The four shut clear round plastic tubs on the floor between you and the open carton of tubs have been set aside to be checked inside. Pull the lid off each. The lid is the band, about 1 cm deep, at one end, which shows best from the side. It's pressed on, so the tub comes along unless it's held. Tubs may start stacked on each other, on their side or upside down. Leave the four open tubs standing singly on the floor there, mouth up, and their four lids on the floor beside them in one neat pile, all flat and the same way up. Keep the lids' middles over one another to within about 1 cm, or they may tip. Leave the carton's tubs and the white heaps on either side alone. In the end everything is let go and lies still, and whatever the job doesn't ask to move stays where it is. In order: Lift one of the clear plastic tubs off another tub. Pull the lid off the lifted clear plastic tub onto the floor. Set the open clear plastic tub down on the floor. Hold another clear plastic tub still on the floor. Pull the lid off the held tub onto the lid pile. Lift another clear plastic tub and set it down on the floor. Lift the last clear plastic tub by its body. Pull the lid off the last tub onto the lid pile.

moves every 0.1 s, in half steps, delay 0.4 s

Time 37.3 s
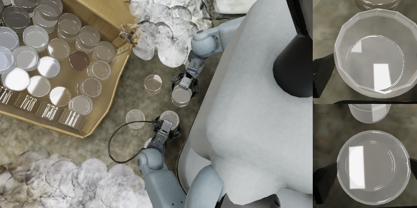C576 R526754324479587454409500541093e622648363 L512763299529571564591500458101e524658184

R499506498500500500510 L449454581501484502500
R499494503500500500508 L442470613503480501500
R500486504 L432486621503478501500
R501468511 L438510610501480502500
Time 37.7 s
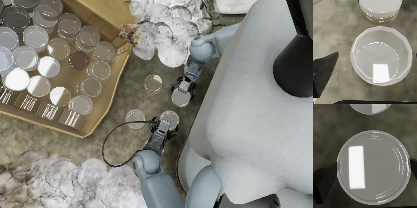C576 R527763323479587454409500541093e619652360 L508752298528571564592499461101e523655180

R503454517 L445528595500482500500
R473440526500510500500 L462530563499488498500
R444430531501516502500 L475522537498492501500
R417422535501520502500 L485514515
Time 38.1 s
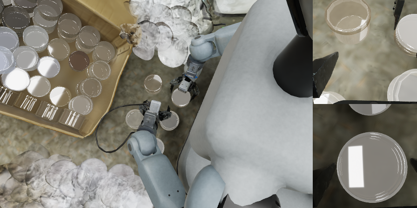C576 R527761324479586454409500541101e620651361 L496747320518570569597500475101e523663192

R402418539501524502500 L498504505
R403424536502524503500
R418434530500520504500 L498502497
R442454519499512503500 L497502499
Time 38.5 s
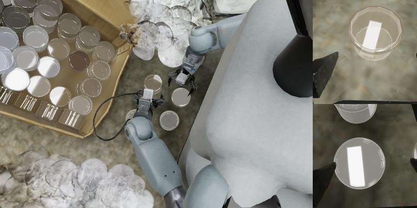C576 R519748330476587456414502550101e620650363 L489751333512570570599500483101e522669204

R461468513501508502500
R481484504
R493494499e496508489
Re499508489
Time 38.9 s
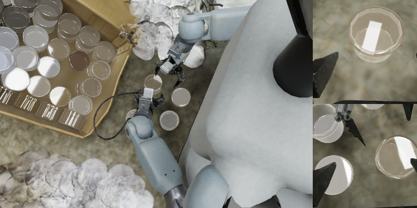C576 R503735336469587461421500562101e616653363 L489751333512571570599500483101e522669204

hold
hold
hold
L503512510
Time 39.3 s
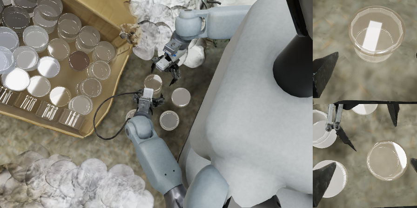C576 R501733337468587462423499563101e614655363 L489751333512571570599500483101e522669205

L505524520
L512542542
L514558554
Re499508482 L514552549
Re499510478 L510544534e473508538
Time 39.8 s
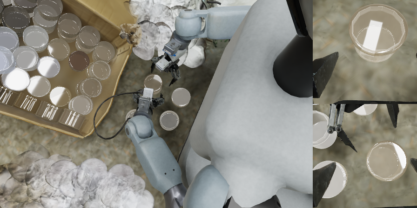C576 R500733337468587462423499563101e614655362 L489753334512571570599500483101e522670207

L504530523e469502522
L504522516
L505510509501502497478
L503502505501500497478
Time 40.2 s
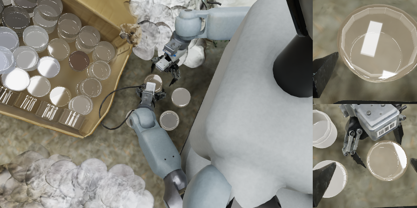C576 R500733336468587461423499563101e614656361 L491763344511571570599500484101e520672217

L501500502500500500484
L501498502500500500489
L501498502500500500489
L501498502500500500489
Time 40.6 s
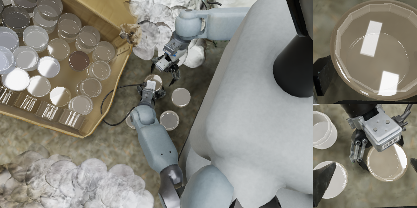C576 R500733337468587462423499563101e614656360 L491766346512571570598500483093e517673219

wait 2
L503490501
L501480502
Re498508485 L502460492502508499490
Re497508483 L504446482502518499490e459488463
L503448469501534502490e428480462
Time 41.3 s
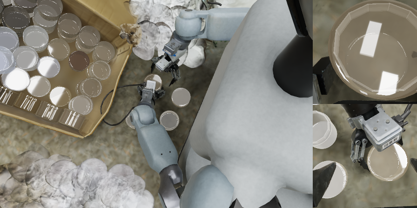C576 R500733337468587462423499563101e614656359 L491766346512571569599500483091e517673219

L505452460502548503490
R496514497 L504486454501552502490
R493528492 L505518451501550502490
R486552483 L500548459498536501490
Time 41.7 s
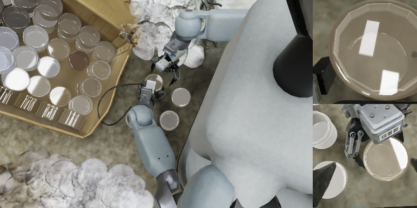C576 R500733336468587462423499563101e614657357 L493759343520571568596499473091e512671215

R481570474e469530465 L496562468496522500490
R485562477e472526466 L500550484497510499490
R490544483 L501534493
R493522495 L498518497
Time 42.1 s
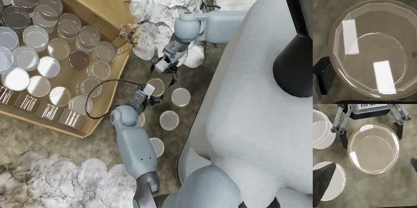C576 R499738335467587462423499563101e612659355 L495758334543570557580501440091e497668215

R498508497 L496506497
hold
hold
hold
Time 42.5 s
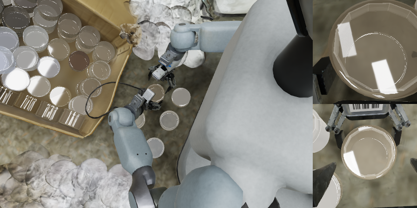C576 R497747332468587462423499564101e608662351 L496765332546570554577500436091e495668219

R493512488
R489524481
R488534475
R487538477
R489532481
R490524487499500498500
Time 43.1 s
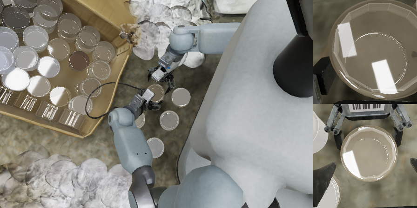C576 R496750330468587462423499563101e607663350 L495766332546570554577500436091e495668219

R495512496499500498481
R497504499500500500481
R500502500500500500486
R500502500500500500490
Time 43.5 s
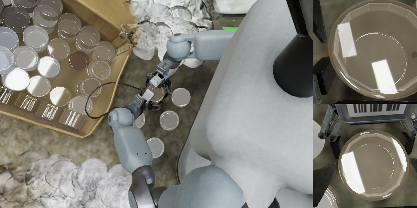C576 R494756326468587461423500564101e604665348 L495766332546570554577500436091e495668219

R500500500500500500490
R500500500500500500490
hold
hold
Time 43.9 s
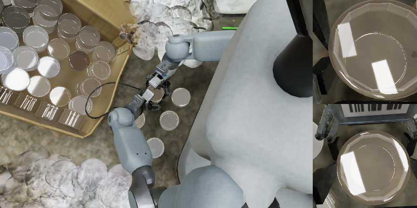C576 R493756326468587461423500563093e603666347 L495766332546570554577500436091e495668219

R500492500
R500482500
R499472498
R499466498
R507470508
R514476517 Le488496500
R517470522 Le488496500
R519464521
R535472510 L502502499500500500514
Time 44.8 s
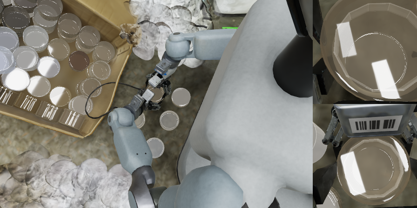C576 R493752326468587461423500563093e604665348 L495766332546570555577500436091e495668219

R553484496 L503502501500500500511
R584498478 L501500502500500500508
R602506473 L502500499
R605508471
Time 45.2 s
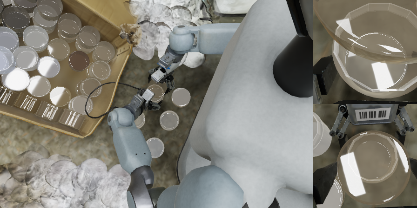C576 R498745330468587462423499564093e611661350 L495766332546570554577500436092e494667219

R595506474
R567504481
R546502488
R519498496
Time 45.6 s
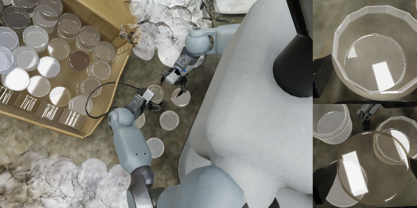C576 R513746326468587462423499563093e622654347 L495766332546571554577500436101e493667219

R505498502
hold
hold
R498516501 L497492499
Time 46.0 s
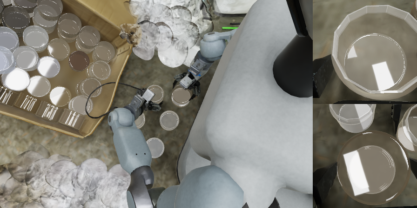C576 R526747323469587461423500563093e631646345 L495766332546571554577500436101e493667219

R498534501 L496486497
R501550497 L493470492
R501558497 L490456490
R501546497 L483428482
R502532499 L482406476
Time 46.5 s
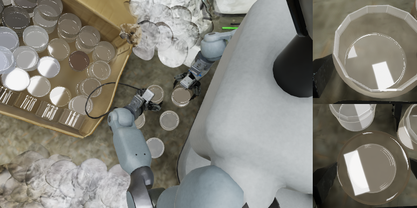C576 R526749323468587462423500563093e631646344 L495765332545571554577500436101e493667218

R499514498498500501514 L479390471
R500504500498500501510 L482382469
R501492502500500500507 L486394471
R503484505 L489406476
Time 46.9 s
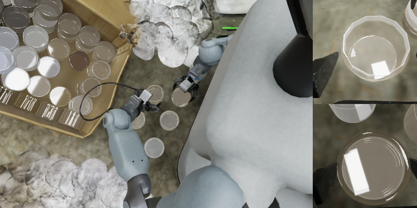C576 R526759323468587461423500564093e628650343 L492755328546571554577499436101e491664211

R510462513 L493434483
R513446520 L495456491e506494485
R515416531 L500480496e509502495
R519392538 L500494500
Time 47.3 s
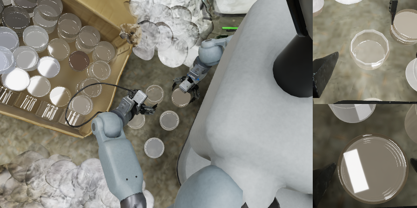C576 R526759323468586461423500563101e629649344 L488734321545571554577499436101e489658199

R516388541
R514394538
R510422526
R508450518
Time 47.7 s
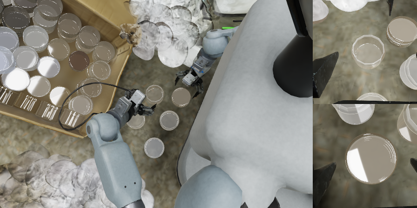C576 R529746327468586461423501564101e634643347 L487726319545570555577500436101e489656196

R505478509
R502492503
hold
hold
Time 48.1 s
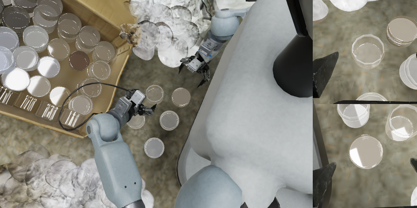C576 R531728334468586461423500563101e640634351 L487726319545571554577500436101e489656196

hold
hold
hold
hold
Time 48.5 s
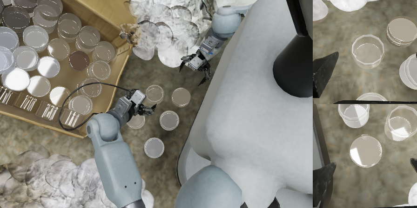C576 R532726335468586461423499563101e641632351 L487726319545570554577500436101e489657196

hold
hold
hold
hold
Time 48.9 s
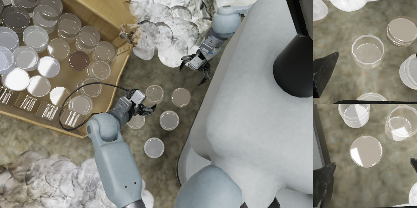C576 R532726335468586461423500563101e641632351 L487726319545570554577500436101e489657196

hold
hold
hold
hold
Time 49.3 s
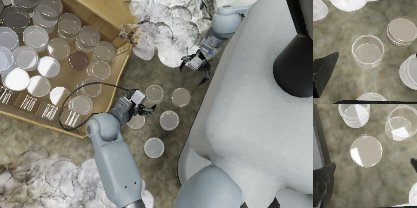C576 R532726335468586461423500563101e641632351 L487726319545570554577500436101e489657196

hold
hold
hold
hold
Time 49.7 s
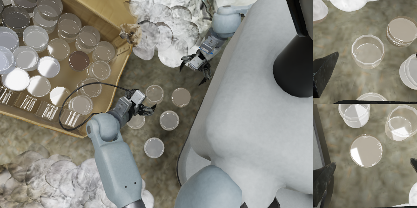C576 R532726335468586461423500563101e641632351 L487726319545570554577500436101e489657196

done
